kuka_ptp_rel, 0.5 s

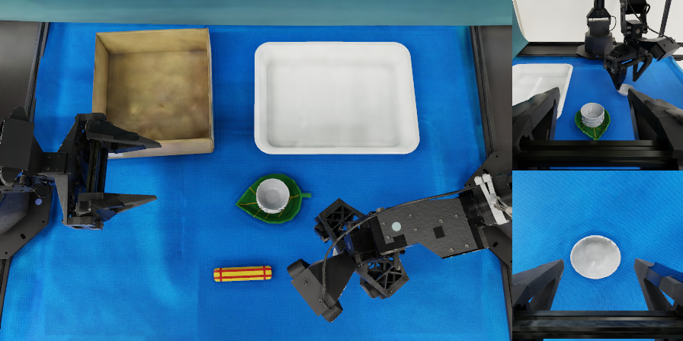R joints 15 5 31 1 52 -26, -87 -147 51, -1 2 -100, 77 64 1, 70. L joints 0 -31 77 0 -46 0, 1 150 218, 1 -100 0, -100 -1 0, 67. Camera -167 5 798, 28 0 -96, 2 -100 0

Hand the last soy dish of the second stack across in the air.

R: PTP_REL {A1 -0.08, A2 1.43, A3 0.90, A4 0.06, A5 -2.32, A6 -0.16}
R: GRIP(69.8)
L: GRIP(67.6)
